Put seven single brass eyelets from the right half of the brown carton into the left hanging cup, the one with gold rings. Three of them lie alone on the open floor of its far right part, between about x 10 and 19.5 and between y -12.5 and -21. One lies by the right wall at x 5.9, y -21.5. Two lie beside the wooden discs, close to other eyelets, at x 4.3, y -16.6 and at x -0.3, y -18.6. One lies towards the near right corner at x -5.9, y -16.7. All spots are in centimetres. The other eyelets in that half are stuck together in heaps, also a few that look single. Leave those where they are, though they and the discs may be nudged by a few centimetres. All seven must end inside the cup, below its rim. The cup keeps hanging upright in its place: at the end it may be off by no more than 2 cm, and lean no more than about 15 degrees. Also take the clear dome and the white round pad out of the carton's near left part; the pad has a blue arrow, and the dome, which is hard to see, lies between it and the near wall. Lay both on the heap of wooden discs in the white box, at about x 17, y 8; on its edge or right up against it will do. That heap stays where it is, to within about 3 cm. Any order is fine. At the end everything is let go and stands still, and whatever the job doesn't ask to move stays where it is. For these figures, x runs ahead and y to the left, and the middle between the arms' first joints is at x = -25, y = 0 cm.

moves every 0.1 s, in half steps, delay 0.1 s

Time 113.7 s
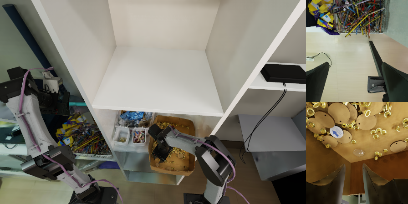C550 R514715318500600500582500443028 L395639351495586550600507499087

R496514487491504505500
R498514488491504505500
R498510488494502503500
R497510490494502503500
R497510492495502503500
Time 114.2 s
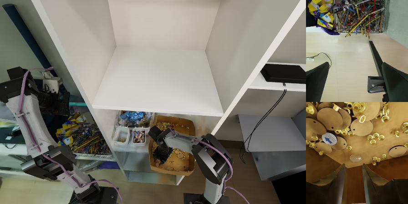C550 R514719317500600497582498443028 L395639351495586550600507499087

R495506491495502503500
R497502492494502503500
R495498491495502503500
R495498493495502503500
R495496493495502505500
R495496493495502505500
R495496493495502503500
R495496493495502503500
R493496493495502503500
R493496493495502503500
R493496493495502503500
R493496493495500503500
R493494493495500505500
R495494493
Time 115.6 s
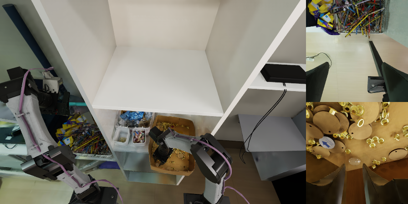C550 R515720317500600497582498442028 L395639351495586550600507499087

R495496493
R497496495
R497496495
R497496495
R497496495
R497496495
R497496495
R498496498
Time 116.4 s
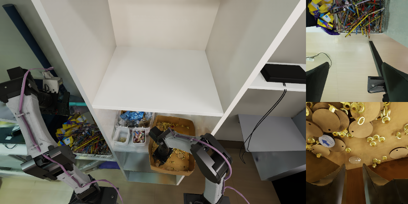C550 R514720316499600495582498442028 L395639351495586550600507499087

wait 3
R498506498498502500500
R498512498
R498518498496502497500
R498516498
R502516498
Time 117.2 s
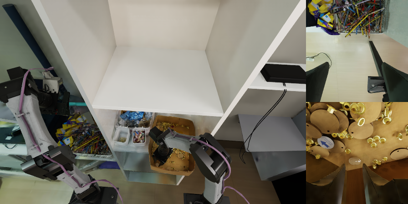C550 R514721316499600494581497442028 L395639351495586550600507499087

R502514500499502496500
R504518501499502494500
R506520499499502494500
R504514501
R504514501
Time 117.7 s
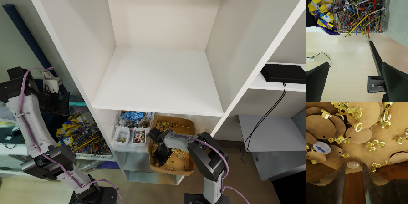C550 R514723316500600493581496442028 L395639351495586550600507499087

R504514501499502496485
R504514501499502496485
R506514499499502494491
R506514501499502494494
R506514499499502494494
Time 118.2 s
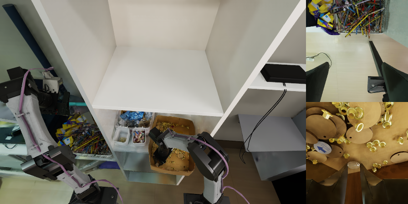C550 R514723316500600493581496442020 L395639351495586550600507499087

R506514501499502494494
R506514501499502494504
R506514501499502494500
R506514501499502494500
R506514501499502494500
R504514501499502494500
R506514501499502494500
R506514501499502494500
R506514501499502494500
R497488504504500501500
R491462509509500509500
R490434517513498508500
R489406523515498508500
R479404548526490504500
R463410580538482499500
R466426588546476490500
R472440585547472480500
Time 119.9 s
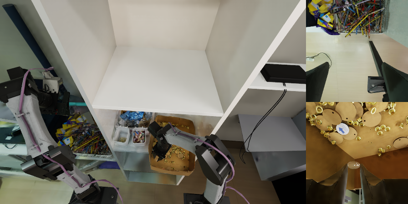C550 R512710321498600502583502444020 L395639351495586550600507499087

R479444582546472476500
R480444586548472474500
R481438592550474475500
R479432592552474473500
R477432594552476471500
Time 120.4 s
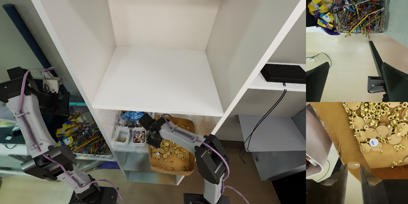C550 R506700336505596528591507459020 L395639351495586550600507499087

R475432595552478471500
R473438595550482471500
R469442595548484472500
R469450580541488477500
R465458578539490479500
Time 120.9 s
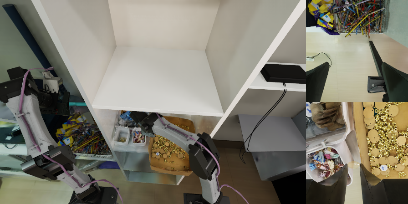C550 R501692353513584553596503472020 L395639351495586550600507499087

R460462581537492481500
R456464587537492481500
R454476586526496485500
R452486584516498488500
R457494579507500491500
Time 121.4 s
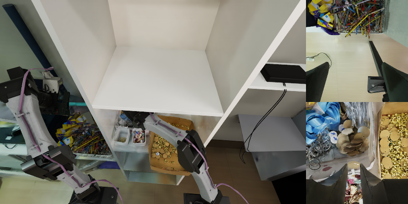C550 R492690368516573567597500477020 L395639351495586550600507499087

R469522562499500496500
R484542554492502501500
R493540537490500503500
R491544523489498505500
R486544510487498506500
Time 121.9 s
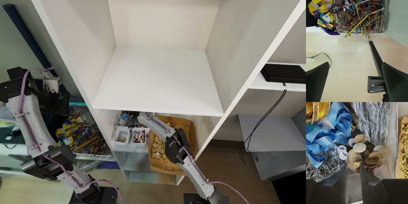C550 R487699378519576562597495476020 L395639351495586550600507499087

R487526506493496505514
R489510507497498504511
R493496507502498502508
R493492507
R495492507
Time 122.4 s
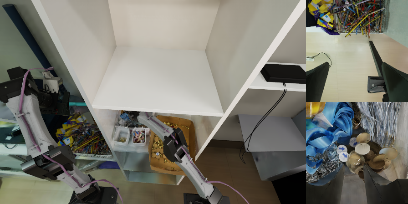C550 R486704378517580557597496477031 L395639351495586550600507499087

R495492507
R496456501512498500500
R495420495520498499500
R507386477529498498500
R520350460537498497500
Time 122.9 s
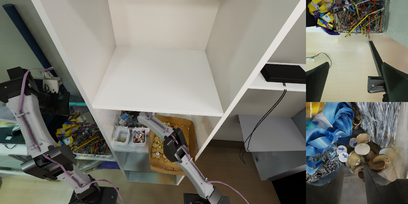C550 R487703378518579558597495477031 L395639351495586550600507499087

R515362466535498499500
R530392462526500500500
R551440451517502496500
R561466440511502493500
R558468433502498498500
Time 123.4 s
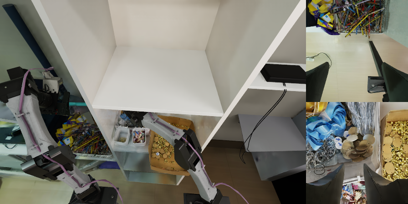C550 R492689369517572567598497478031 L395639351495586550600507499087

R552464430495496505500
R550468432489496509500
R544484433478494513500
R544502429470492514500
R534504446474494511500
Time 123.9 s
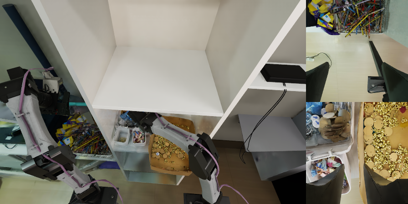C550 R503688356515578560598496482031 L395639351495586550600507499087

R527512449472494512500
R522520444468492514500
R525538439460492511500
R520548440458492510500
R511540451467492508500
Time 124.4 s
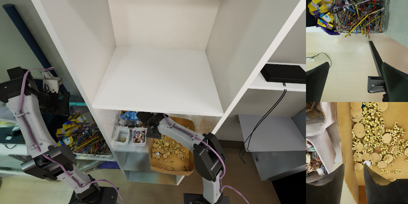C550 R509696346510591541599496484031 L395639351495586550600507499087

R511550451465492505500
R513564449461492505500
R517570450462494501500
R517568450464494501500
R513554453469494504500
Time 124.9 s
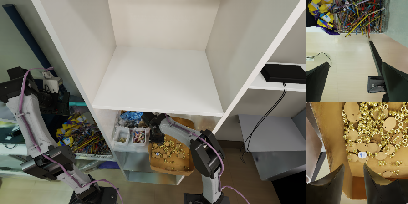C550 R512707338506598518599496487031 L395639351495586550600507499087

R510546459473494504500
R509538467477496505500
R505534476483496504500
R504530482490496503500
R504528486494496503500
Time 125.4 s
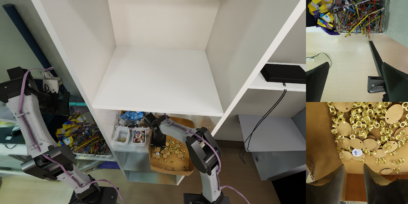C550 R514713334504600506599497488031 L395639351495586550600507499087

R506526487494496501500
R506524489494498499500
R505524491
R507524491
R507520491
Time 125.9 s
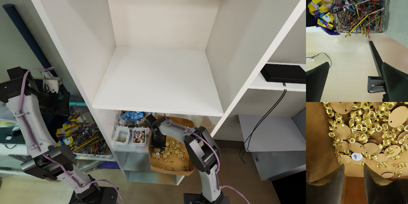C550 R514716333503600504599497489031 L395639351495586550600507499087

R507516491
R505512493
R505510493
R505510493
R505510493
R505510493
R503508494
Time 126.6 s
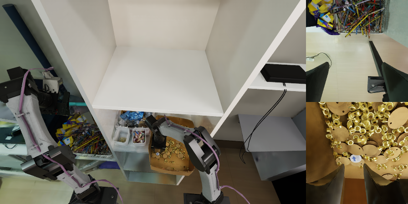C550 R514717333503600503599497489031 L395639351495586550600507499087

R503506496
hold
hold
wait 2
R500510498498500500500
R498516498
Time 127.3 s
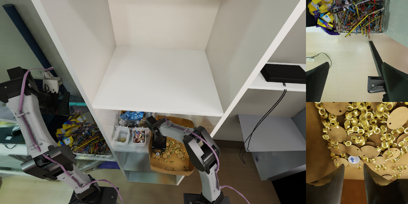C550 R515718332504600503599497490031 L395639351495586550600507499087

R498520498494500499500
R501514496
R500512498496500497500
R500508502
R502512500499500496500
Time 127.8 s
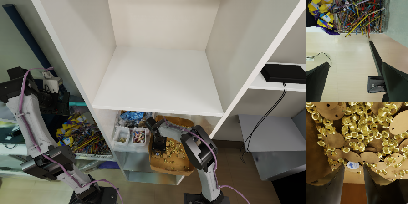C550 R515722332504600500599496490031 L395639351495586550600507499087

R502516500
R502516500
R502516500
R502514500499500496482
R502514500499500496482
R502516500499502496488
R502516500499502494495
R502514500501502494495
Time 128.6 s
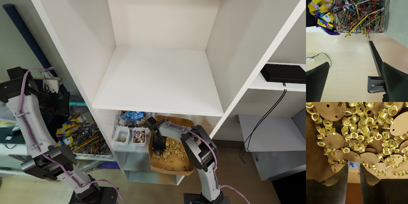C550 R515722332504600499599496490019 L395639351495586550600507499087

R502514500501502494495
R502514500499502494505
R502516500499502494500
R502516500501502494500
R502514500501502494500
R504516501499502494500
R504514501499502494500
R502514500501502494500
R502514500501502494500
R497486506506500501500
R490458511511500508500
R489430509513500510500
R487402504517498510500
R474384527531498508500
R461378549543500508500
